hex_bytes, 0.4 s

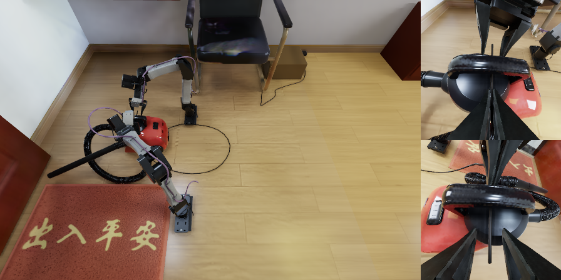R -436 918 830, -16 68 -71, -95 -29 -7, 41. L -431 907 733, -7 60 80, 100 -1 9, 4. Camera 1146, 0 82 57, 100 0 0

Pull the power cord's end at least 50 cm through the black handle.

800800800815802814FFF800800800800800800FFF
